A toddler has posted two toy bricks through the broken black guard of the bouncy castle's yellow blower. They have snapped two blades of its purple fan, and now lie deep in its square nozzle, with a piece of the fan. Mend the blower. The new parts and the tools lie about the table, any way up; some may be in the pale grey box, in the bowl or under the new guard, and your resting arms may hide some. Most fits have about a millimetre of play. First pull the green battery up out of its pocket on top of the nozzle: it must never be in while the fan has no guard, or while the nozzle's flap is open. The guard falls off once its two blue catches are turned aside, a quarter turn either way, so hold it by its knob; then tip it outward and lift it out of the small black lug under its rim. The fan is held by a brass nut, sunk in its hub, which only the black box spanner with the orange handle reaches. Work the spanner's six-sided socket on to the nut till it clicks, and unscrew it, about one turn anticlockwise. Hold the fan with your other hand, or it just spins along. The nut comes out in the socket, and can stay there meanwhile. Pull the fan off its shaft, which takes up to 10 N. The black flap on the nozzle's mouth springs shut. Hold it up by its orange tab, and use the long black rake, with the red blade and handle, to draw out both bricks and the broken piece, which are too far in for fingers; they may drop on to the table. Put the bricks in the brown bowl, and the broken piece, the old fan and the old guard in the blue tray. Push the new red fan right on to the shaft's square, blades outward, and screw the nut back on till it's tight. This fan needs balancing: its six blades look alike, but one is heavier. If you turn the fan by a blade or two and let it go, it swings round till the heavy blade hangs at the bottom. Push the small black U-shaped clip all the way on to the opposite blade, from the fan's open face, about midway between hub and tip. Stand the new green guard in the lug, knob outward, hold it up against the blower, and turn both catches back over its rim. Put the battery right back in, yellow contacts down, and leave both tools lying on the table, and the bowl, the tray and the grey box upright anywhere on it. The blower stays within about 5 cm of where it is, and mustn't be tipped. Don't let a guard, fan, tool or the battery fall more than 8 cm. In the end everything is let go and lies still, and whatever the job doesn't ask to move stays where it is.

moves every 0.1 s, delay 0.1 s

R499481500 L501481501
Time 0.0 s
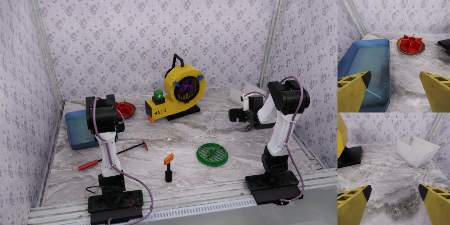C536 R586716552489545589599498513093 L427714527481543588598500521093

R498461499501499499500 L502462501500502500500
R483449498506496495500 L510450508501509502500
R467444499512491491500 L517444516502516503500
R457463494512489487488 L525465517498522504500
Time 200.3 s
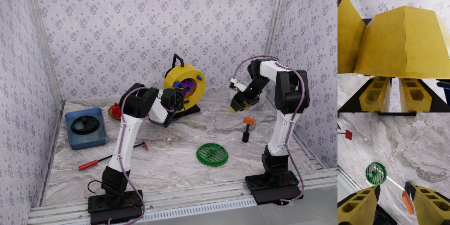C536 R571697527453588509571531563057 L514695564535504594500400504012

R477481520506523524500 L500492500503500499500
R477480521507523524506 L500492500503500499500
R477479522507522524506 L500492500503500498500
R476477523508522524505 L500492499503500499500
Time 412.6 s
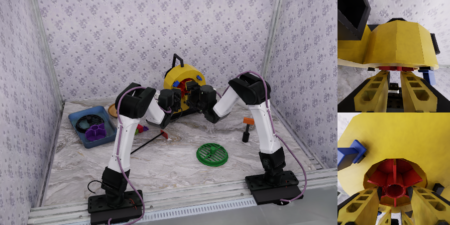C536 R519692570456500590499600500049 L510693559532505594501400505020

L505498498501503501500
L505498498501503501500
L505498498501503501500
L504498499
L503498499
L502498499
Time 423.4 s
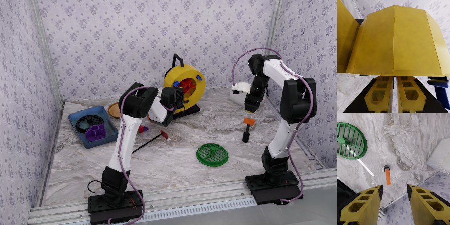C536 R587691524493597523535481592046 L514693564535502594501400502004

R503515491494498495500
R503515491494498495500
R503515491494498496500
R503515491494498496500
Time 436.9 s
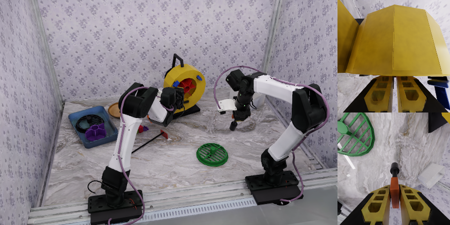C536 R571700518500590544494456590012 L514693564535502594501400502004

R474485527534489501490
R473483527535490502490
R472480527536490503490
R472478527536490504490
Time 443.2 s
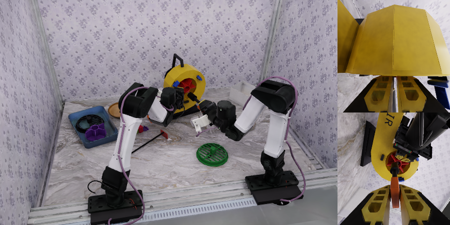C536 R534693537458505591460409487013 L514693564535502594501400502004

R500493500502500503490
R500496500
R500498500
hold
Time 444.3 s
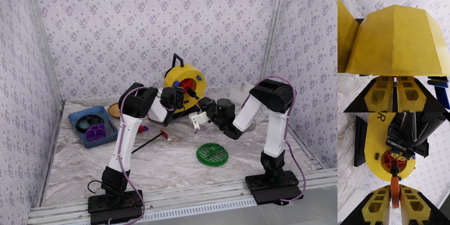C536 R533691540458501591462409484013 L514693564535502594501400502004

R497502506
R498501505
R497502506
R497504506
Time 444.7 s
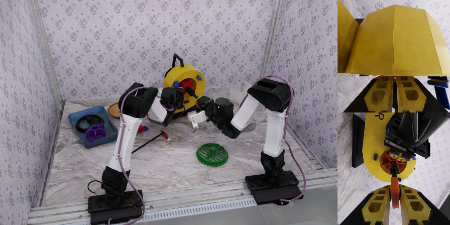C536 R532690541459501591463409484013 L514693564535502594501400502004

R497505506499501500490
R498505503
R499505501
R500504500
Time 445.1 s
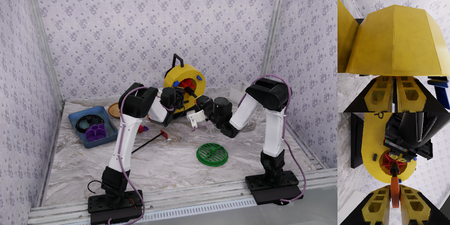C536 R531690543459501591463409484013 L514693564535502594501400502004

R500503500
R500503501
R500504501
R500503500
R500504500
R500503500
R500503500
R500503500
R500503500
R500503500
R500503500
R500502500
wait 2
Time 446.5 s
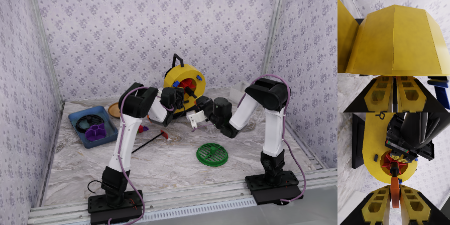C536 R531691543459501591463408485013 L514693564535502594501400502004

hold
R500501500
R500501501
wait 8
R500500501
R501501501
hold
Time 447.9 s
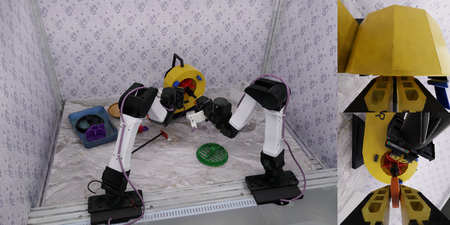C536 R531691543459501591463408485013 L514693564535502594501400502004

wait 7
R500501502
R499501503
R498501503
R497499504
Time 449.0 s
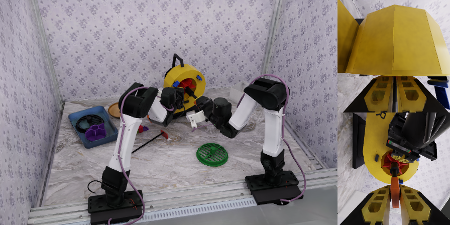C536 R531692544459502591463408485013 L514693564535502594501400502004

R496498504
R496498504
R496499504500500500490
R497500504
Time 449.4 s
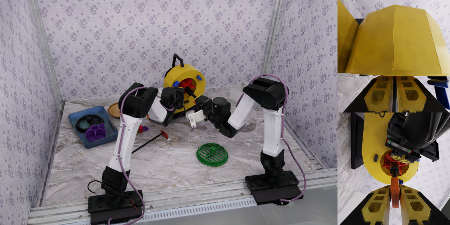C536 R530691545460501592463408485013 L514693564535502594501400502004

R497500504
R497500504
R497500503
R497500502
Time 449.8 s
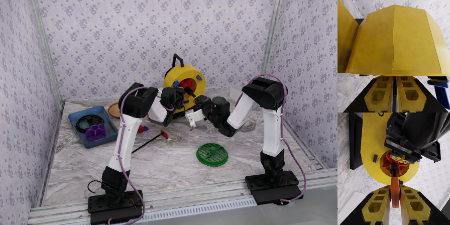C536 R530691546460501592463408485013 L514693564535502594501400502004

R498500502
R498500501
R498500501
R498500501
R498500501
R498500501
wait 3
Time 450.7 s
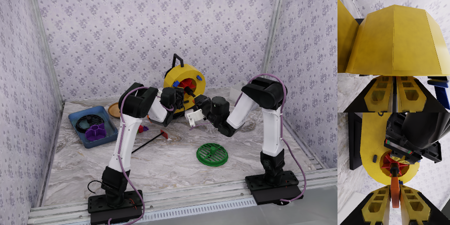C536 R530691546460501592463408485012 L514693564535502594501400502004

hold
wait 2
R499501501 L499501498
R499501502500498500490 L499501497
R498502503 L499501497
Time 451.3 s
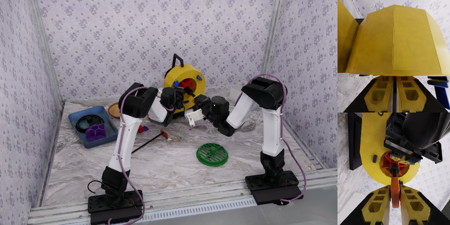C536 R529691546460501592463408485012 L514693564535502594501400502004

R498502503501496500490 L499501497
R497502503501496500490 L499501497
R497502502502495500490 L499501497
R497501500502496500490 L499501497
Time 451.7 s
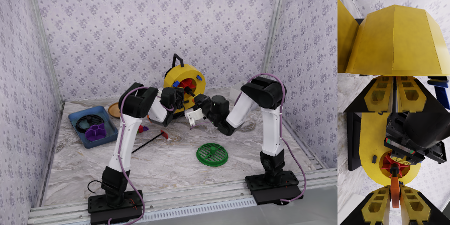C536 R529692548458501591464408484012 L514693564535502594501400502004

R498501499501497500490 L499501497
R498501498 L499501497
R498501498 L499501497
R498501498 L499501497
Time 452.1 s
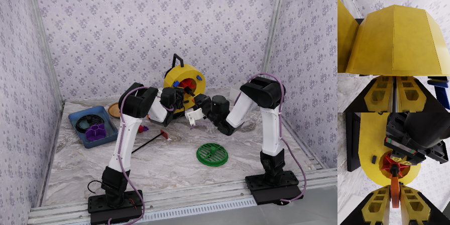C536 R529692548457500590464408484012 L514693564535502594501400502004

R498501498 L499501497
R498501497 L499501497
R498501498 L499501497
R498501498 L499501497
R498501498 L499501497
R498501497 L499501497
R498501497 L499501497
R498501498 L499501497
R498501498 L499501497
R498501497 L499501497
R498501497 L499501497
R498501497 L499501497
R498501497 L499501497
R498501497 L499501497
R498501498 L499501497
R499501498 L499501497
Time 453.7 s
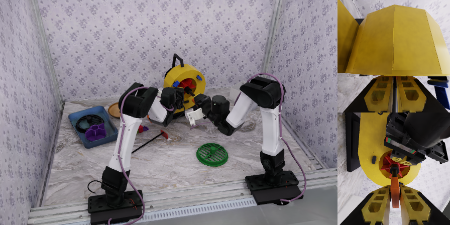C536 R529692548457500590464408483012 L514693564535502594501400502004

R499501498 L499501497
R499501497 L499501497
R499501498 L499501497
R499501498 L499501497
R499501498 L499501497
R498501499 L499501497
R498501499 L499501497
R498501499 L499501497
R498501499 L499501497
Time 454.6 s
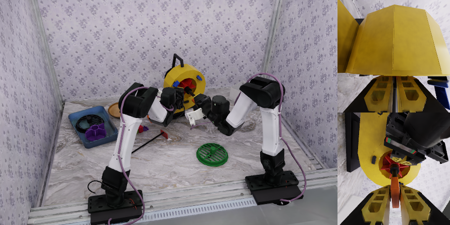C536 R529692548457500590464408483012 L514693564535502594501400502004

R495500505 L499501497
R495500506 L499501497
R494500507 L499501497
R495500505 L499501497
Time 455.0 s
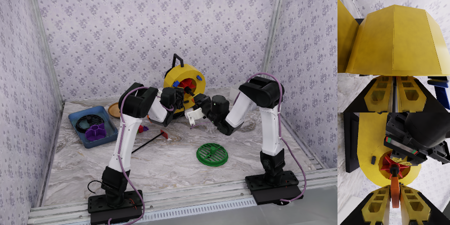C536 R529692550457500590465408483012 L514693564535502594501400502004

R495500505 L499501497
R495500504 L499501497
R495500504 L499501497
R496500503 L499501497
R496500502494499513490 L499501497
R497500500487498526490 L499501497
R498500499481498538490 L499501497
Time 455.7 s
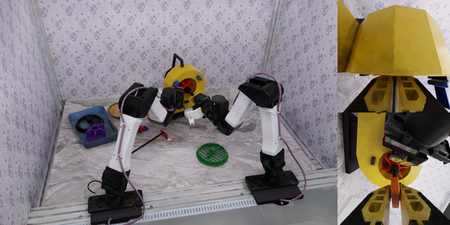C536 R528692550457499590472405486012 L514693564535502594500400502004

R498500498478498545490 L499501498
R498500498476498548490 L499501498
R498499500475498550490 L499501498
R498499502475498551490 L499501498
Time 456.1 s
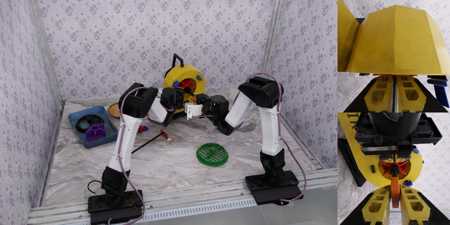C536 R528692550456500590513401506012 L514693564535502594499400502004

R497499503475498552490 L499501498
R495498504475498552490 L499501498
R495498505475498552490 L499501498
R495497506475498552490 L499501498
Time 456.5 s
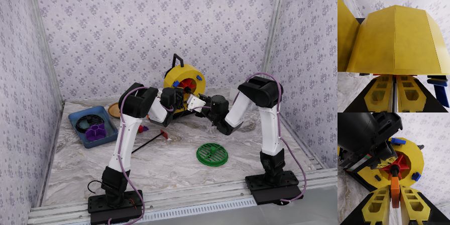C536 R528692550456500590556422527012 L514693564535502594499400502004

R495497506475498552490 L499501499
R495497506475498552490 L499501499
R495496506475498552490 L498501499
R496496505475498552490 L499501498
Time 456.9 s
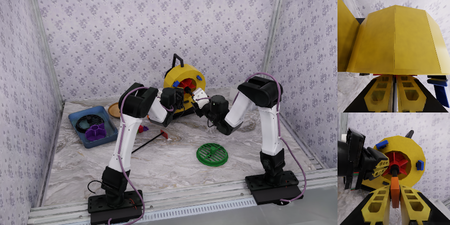C536 R528693550455500590584464542012 L514693564535502594500400502004

R496496505475499552490 L499501498
R497496505475499551490 L499501498
R497496505475499551490 L498501499
R497496506475499552490 L498501499
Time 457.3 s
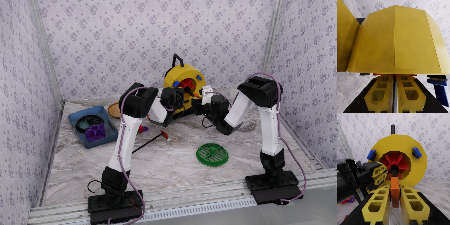C536 R528693550455500589588516544012 L514693564535502594500400502004

R497496506475499552490
R497496507475499551490
R497496507475499551490
R497496507475499551490
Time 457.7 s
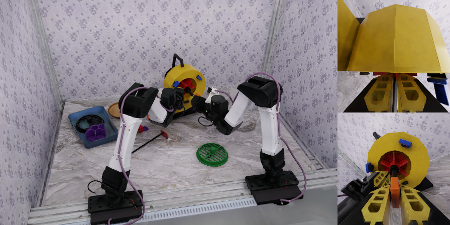C536 R528693551455500589572559537012 L514693564535501594500400502004

R498496506475500551490
R498496506475500551490
R499497506475500551490
R499497505475500551490
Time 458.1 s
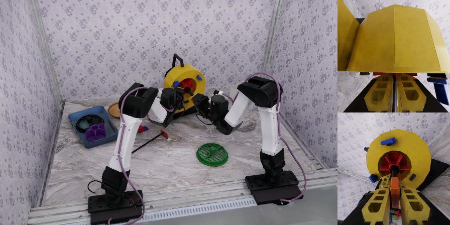C536 R528692551454499589530594516012 L514693564535502594500400501004

R499497505474500552490
R500498505474500552490
R500498506474500552490
R499498505481500538490
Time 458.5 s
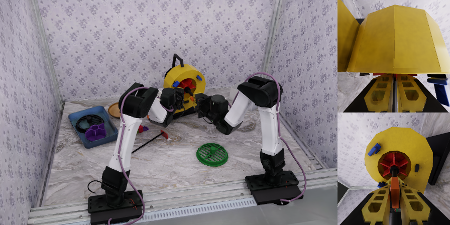C536 R527692551454499589484598493012 L514693564535502594500400502004

R499498506488501524490
R499499506493501513490
R499499506496501507490
R500500500500500500490
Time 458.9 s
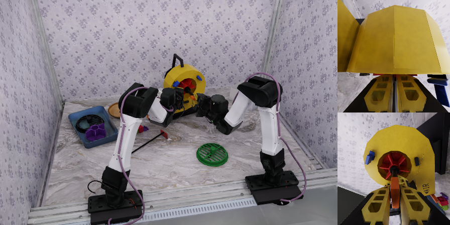C536 R527692551454499589466593484012 L514693564535502594500400502004

R500500500500500500490
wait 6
R500500500500500500540 L500501500
R500500500500500500540
R501501501510501480540
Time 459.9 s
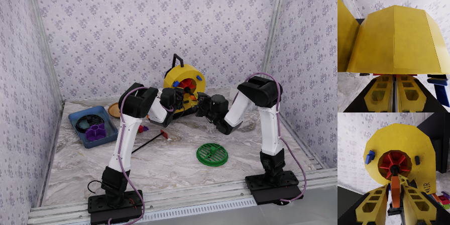C536 R527691550453497588465592485050 L514693564535502594500400502004

R503505502519504459523 L500501501
R503506502527505441517
R503506502532505432506
R503506502534506427500
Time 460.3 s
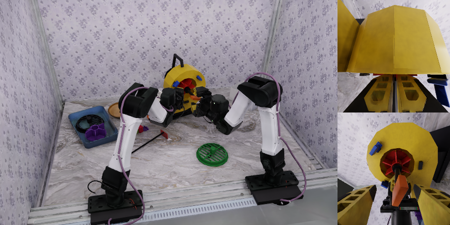C536 R526690550452496588504600507073 L514693564535502594500400502004

R503506502536506425500
R503506502536506424500
R503506502536506424500
R503506502536506423500
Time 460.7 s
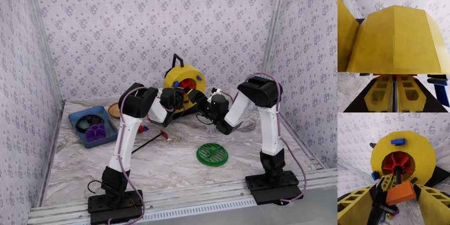C536 R526690550452496588564567538073 L514693564535502594500400502004

R503506502537506423500
R503506502537506423500
R503505502537506423500
R503505502536506424500
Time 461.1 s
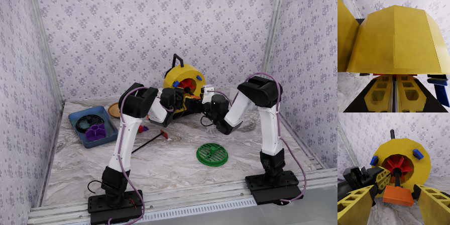C536 R526690550452497588588495548073 L514693564535502594500400502004

R503505502536506424500
R503506502536506424500
R503506502536506424500
R503506502526505444460
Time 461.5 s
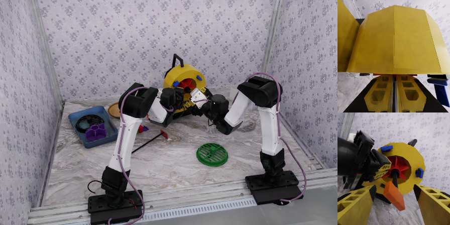C536 R526690550452497588560425530073 L514693564535502594500400502004

R502506502516504464460
R502506502507503480460
R502506502503503488466
R502506502501503493475
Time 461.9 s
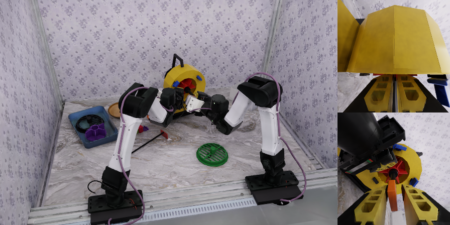C536 R526691550452497588537409517013 L514693564535502594500400502004

R503505502500503495488
R504505502499503496488
R504505502499503497488
R503505502499503497490
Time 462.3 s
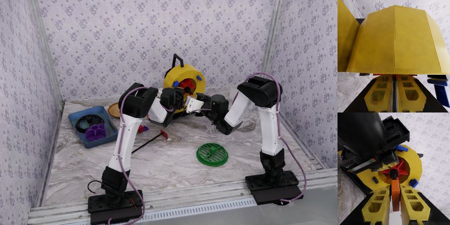C536 R526691550452497588535408516012 L514693564535502594500400502004

R504505502499503497490
R503505502499503497490
R503505502499503497490
R503505502498503498490
R503505502498503498490
R504505502498503498490
R504505502498503498490
R503505502498503498490
R504505502498503498490
R504505502498503498490
R503505502498503498490
R504505502498503498490
R504505502498503498490
R503505502498503498490
R503505502498503498490
R504505502498503498490
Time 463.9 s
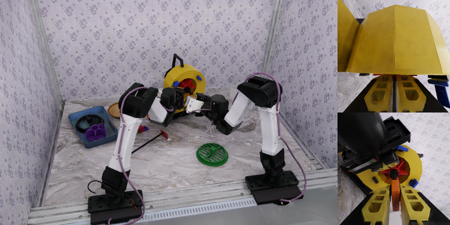C536 R526691550452497588535408516012 L514693564535502594500400502004

R504505502498503498490
R503505502498503498490
R503505502498503498490
R504505502498503498490
R504505502498503498490
R504505502498503498490
R503505502498503498490
R504505502498503498490
R503504502493503508490
R503504504488502518490
R502504505483502527490
R501505505481501532490
R501505505479501534490
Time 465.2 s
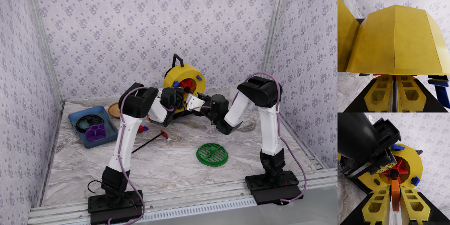C536 R526690550452497588552418525012 L514693564535502594500400502004

R501505505478501536490
R501506505478500537490
R500506505477500537490
R500506505477500539490
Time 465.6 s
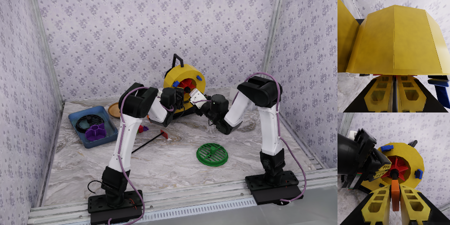C536 R527690551453497588574444537012 L514693564535502594501400502004

R499506505476499539490
R500500500500500500490
R500500500500500500490
hold
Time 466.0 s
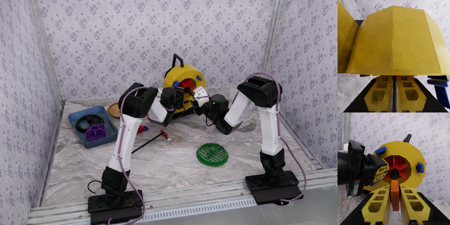C536 R527690551453497588580457541012 L514693564535502594502400502004

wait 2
R500500500496500507490
R500500501493499513490
R500500501490499519490
R500500501487499524490
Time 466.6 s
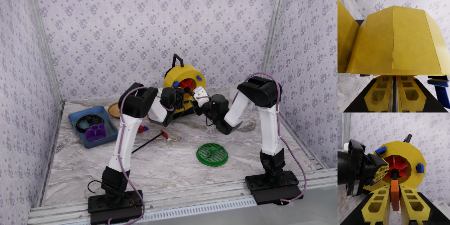C536 R527690551453497588581458541012 L514693564535502594502400502004

R500500500500500500490
R500500500500500500490
hold
hold
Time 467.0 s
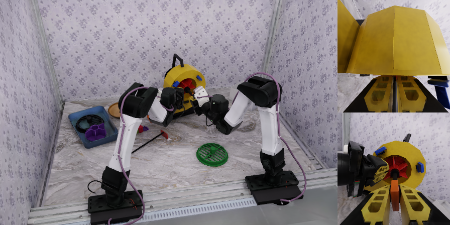C536 R527690551453497588582460542012 L514693564535502594501400502004

hold
R500500500502500497490
R500500500504501492490
R503500493504501492490
R506500487503500494490
R511501478502501496490
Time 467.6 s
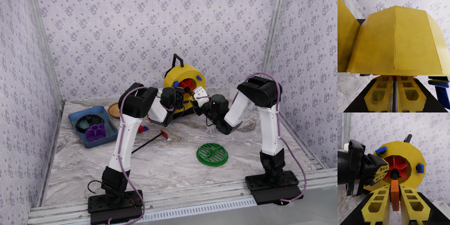C536 R527690550453496588580456541012 L514693564535503594500400503004

R516501474502501497490
R516500473501501497490
R514498477501502497490
R511498481501502497490
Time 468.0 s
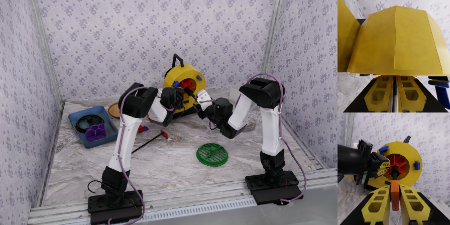C536 R530691544452496588579456541012 L514693564535503594500400503004

R510498483501502497490
R511495486502503498490
R512492488502504499490
R512491488503504499490
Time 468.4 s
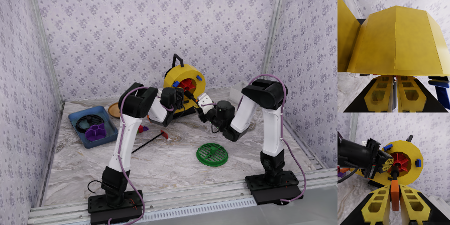C536 R531693540451499587578455543012 L514693564535503594500400503004

R513491488503504500490
R513492489503503499490
R511491492503503500490
R509488495504503501490
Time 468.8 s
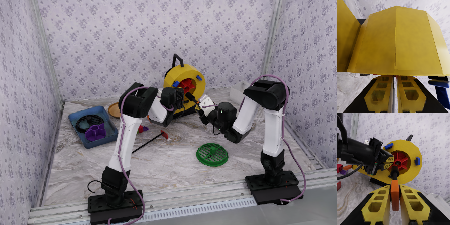C536 R532694537451500587577454544012 L514693564535503594500400503004

R508489496504503501490
R508489496504503500490
R508490496503503500490
R508491496503503500490
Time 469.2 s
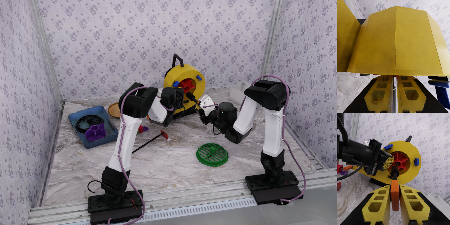C536 R532693537451499587578454543012 L514693564535503594500400503004

R508491496503503500490
R508491496503503500490
R508491496503503500490
R508491496503503500490
R506491497503503500490
R504493498502502500490
R502497499
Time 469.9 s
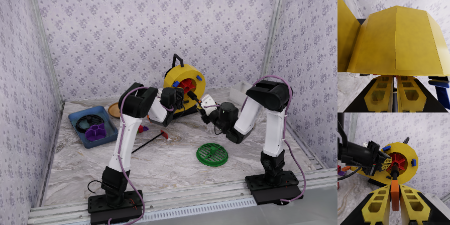C536 R534691537453497588579454541012 L514693564535502594500400503004

R502499500
hold
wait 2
L500499500500501501516
L500499500500501500516
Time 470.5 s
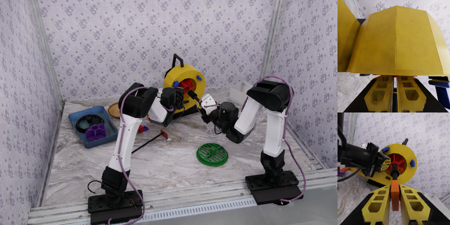C536 R534690537453496588579453540012 L514693564535502594499400503007

L500499500500500500512
hold
hold
hold
